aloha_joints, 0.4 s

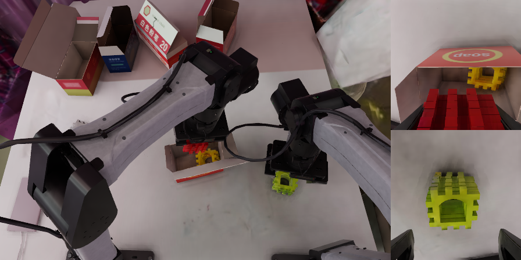R joints 17 82 56 -70 0 27, 193 -172 82, -11 -3 -99, -18 -98 5, 72. L joints -42 106 94 -85 -10 -53, 256 39 139, 2 21 -98, 19 -96 -20, 51. Camera 2 -6 722, 42 7 -90, 3 -100 -6
[-0.727, 1.858, 1.649, -1.485, -0.171, -0.931, 0.51, 0.298, 1.431, 0.971, -1.229, 0.003, 0.478, 0.73]

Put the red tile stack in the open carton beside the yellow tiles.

[-0.718, 1.865, 1.522, -1.395, -0.179, -0.897, 0.47, 0.302, 1.432, 0.919, -1.131, 0.002, 0.482, 0.74]
